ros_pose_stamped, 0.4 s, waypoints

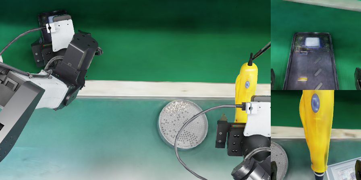R 199 -349 160, 76 -21 -61, -8 -97 23, 98. L 453 69 41, 85 19 -49, 24 -97 3, 98. Camera -6 12 865, 35 -15 -92, -4 -99 15
right_pose: {position: {x: 0.1988, y: -0.3489, z: 0.1599}, orientation: {x: 0.897, y: 0.014, z: 0.423, w: 0.123}}
right_gripper: {position: 0.0982}
left_pose: {position: {x: 0.4526, y: 0.0693, z: 0.0407}, orientation: {x: -0.855, y: -0.111, z: -0.505, w: 0.046}}
left_gripper: {position: 0.0982}

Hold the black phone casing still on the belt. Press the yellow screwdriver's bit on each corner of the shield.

right_pose: {position: {x: 0.2364, y: -0.3663, z: 0.1278}, orientation: {x: 0.891, y: 0.016, z: 0.434, w: 0.132}}
left_pose: {position: {x: 0.4501, y: 0.0710, z: 0.0167}, orientation: {x: -0.865, y: -0.103, z: -0.488, w: 0.060}}
